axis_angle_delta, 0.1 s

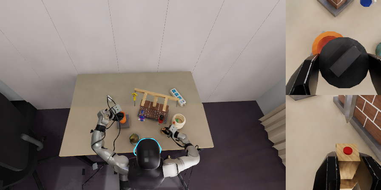R 316 -145 48, 48 79 -38, 85 -52 0, 22. L 351 194 184, 35 -54 -77, -83 -55 1, 56. Camera -128 33 1189, 56 0 -83, 4 -100 3

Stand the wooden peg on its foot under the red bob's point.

right position: 0.8 0.5 0.1; rotation: 0.76 -0.59 -0.28 2.0; gripper: 0.0
left rotation: -0.17 0.38 0.91 0.1; gripper: 1.5
